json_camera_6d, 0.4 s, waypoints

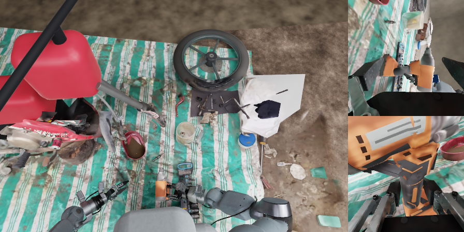R -68 401 1341, -93 -4 36, 26 -75 61, 39. L -243 356 1292, 76 -37 52, 27 -55 -79, 101. Camera 1485, -2 -44 -90
{"right": {"position": [-0.068, 0.401, 1.341], "rotation": [-0.244, -0.663, -0.707, 0.262, -0.747, 0.611], "gripper": 0.039}, "left": {"position": [-0.243, 0.356, 1.292], "rotation": [-0.584, -0.746, 0.320, 0.272, -0.551, -0.789], "gripper": 0.101}}

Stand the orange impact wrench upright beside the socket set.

{"right": {"position": [-0.069, 0.399, 1.341], "rotation": [-0.246, -0.664, -0.706, 0.263, -0.747, 0.611], "gripper": 0.000}, "left": {"position": [-0.242, 0.356, 1.292], "rotation": [-0.585, -0.746, 0.320, 0.271, -0.551, -0.789], "gripper": 0.101}}
